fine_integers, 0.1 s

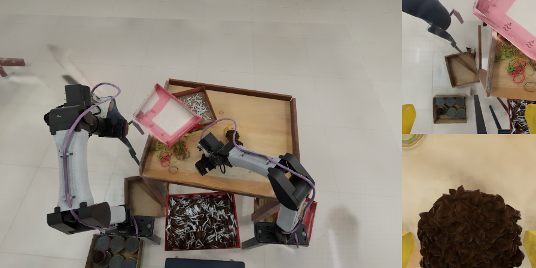R 281 -13 36, 26 22 -94, 64 -77 0, 94. L 276 358 296, 45 -1 -89, -1 -100 1, 94. Camera -121 27 957, 51 1 -86, 5 -100 2
28060,-1327,3554,-28098,-10083,-4948,9440,27610,35763,29617,30478,-69,7240,9440

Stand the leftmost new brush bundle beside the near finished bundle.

28701,-1000,2727,-27941,-10154,-5111,9440,27608,35762,29619,30477,-69,7240,9440
